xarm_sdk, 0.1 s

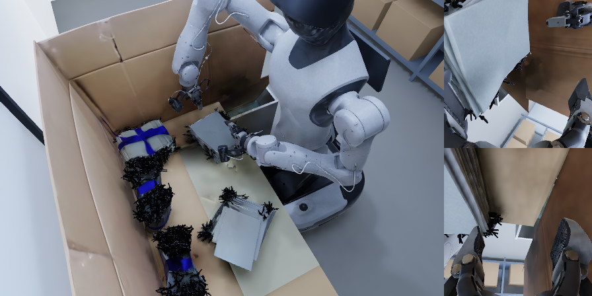R 321 -357 142, -11 -3 -99, 21 -98 0, 82. L 271 -91 182, 25 -82 -51, -1 -53 85, 121. Camera 597 528 1186, -23 -48 -85, -90 43 0
right.set_servo_cartesian([321.0, -356.6, 142.2, 180.0, 6.7, 12.1])
right.set_gripper_position(581)
left.set_servo_cartesian([271.0, -91.2, 181.7, 121.0, -8.1, 12.0])
left.set_gripper_position(850)

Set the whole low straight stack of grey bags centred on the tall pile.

right.set_servo_cartesian([320.6, -356.5, 141.9, 179.9, 6.9, 12.2])
right.set_gripper_position(579)
left.set_servo_cartesian([270.9, -91.3, 181.6, 121.1, -8.0, 12.1])
